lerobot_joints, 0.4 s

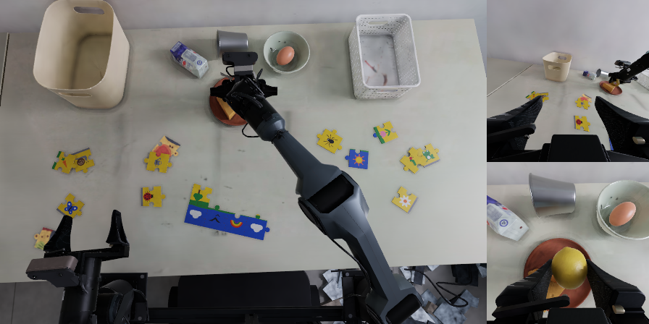R joints 36 148 -132 -19 57 44, 522 -1 54, 49 0 -87, 0 -100 0, 56. L joints 1 1 0 7 21 -13, 177 313 183, 97 5 -24, 8 -99 11, 100. Camera 156 7 834, 21 -1 -98, -1 -100 0
{"right_j1.pos": 36.1, "right_j2.pos": 148.5, "right_j3.pos": -132.4, "right_j4.pos": -19.1, "right_j5.pos": 56.9, "right_j6.pos": 43.9, "right_grip.pos": 56, "left_j1.pos": 0.9, "left_j2.pos": 0.6, "left_j3.pos": -0.3, "left_j4.pos": 6.6, "left_j5.pos": 20.8, "left_j6.pos": -13.4, "left_grip.pos": 100}

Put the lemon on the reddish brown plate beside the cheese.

{"right_j1.pos": 35.9, "right_j2.pos": 149.5, "right_j3.pos": -130.9, "right_j4.pos": -20.3, "right_j5.pos": 54.2, "right_j6.pos": 45.0, "right_grip.pos": 69, "left_j1.pos": 3.9, "left_j2.pos": 8.2, "left_j3.pos": -3.6, "left_j4.pos": 9.4, "left_j5.pos": 22.4, "left_j6.pos": -9.8, "left_grip.pos": 78}
